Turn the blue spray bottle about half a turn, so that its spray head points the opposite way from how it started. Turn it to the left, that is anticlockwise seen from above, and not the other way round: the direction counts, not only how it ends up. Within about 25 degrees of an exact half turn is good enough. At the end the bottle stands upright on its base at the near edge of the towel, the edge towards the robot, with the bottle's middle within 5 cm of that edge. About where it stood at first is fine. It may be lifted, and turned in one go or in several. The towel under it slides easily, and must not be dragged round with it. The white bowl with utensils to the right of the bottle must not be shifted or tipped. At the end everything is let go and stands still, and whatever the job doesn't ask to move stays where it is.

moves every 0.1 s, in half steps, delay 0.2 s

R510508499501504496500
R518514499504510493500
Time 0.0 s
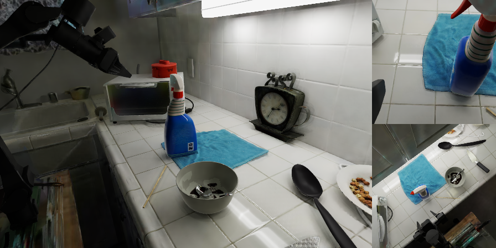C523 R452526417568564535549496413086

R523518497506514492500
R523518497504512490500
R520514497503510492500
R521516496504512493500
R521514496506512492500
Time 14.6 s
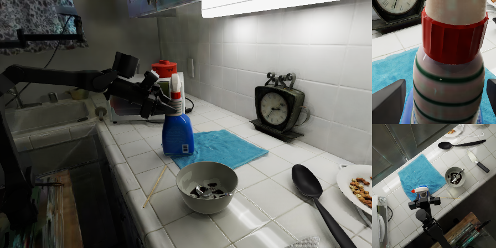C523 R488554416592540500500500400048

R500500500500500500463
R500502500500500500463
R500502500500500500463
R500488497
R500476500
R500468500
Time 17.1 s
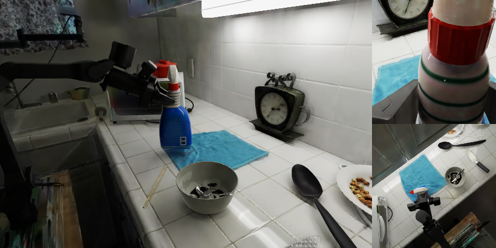C523 R486547418591541507508500400037

R481502518499480501490
R477500522497478500490
R480500522499480499490
R480500522500482500490
R480500522500482500490
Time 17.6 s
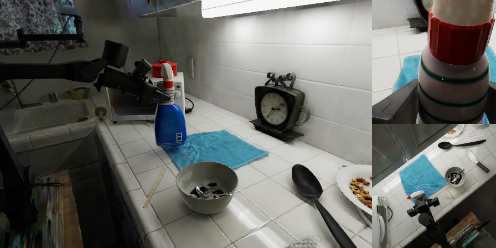C523 R481546422588541522525499403037

R477500522500480500490
R477502522499480499490
R478502521499484499490
R478500521500484500490
R480498522500484500490
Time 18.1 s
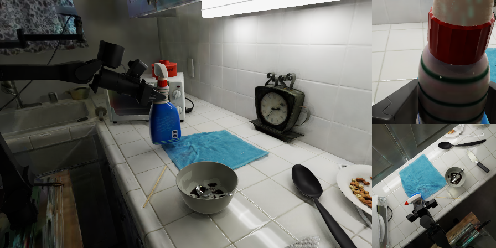C523 R476547427584541536540499408037

R478500524500484500490
R477502522500484500490
R476502524500482500490
R483500517500488500490
R484500515500488500490
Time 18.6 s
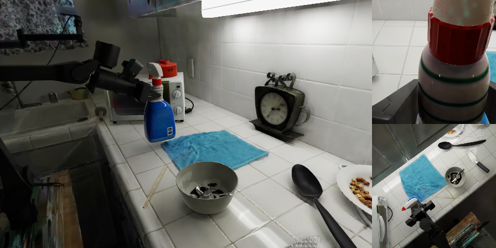C523 R471546433579541547551499414037

R480500520500484500490
R477502522499482499490
R476500524499480499490
R478500521500482500490
R477500522500482500490
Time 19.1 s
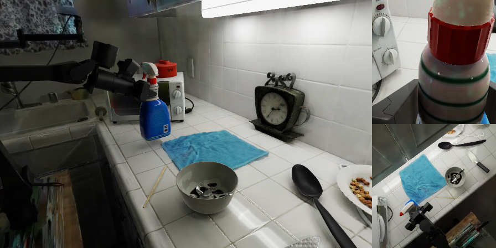C523 R466546437572541556562499421037

R477500522500480500490
R477500522499478499490
R477500522499478499490
R480510520500478500490
R481516518500478500490
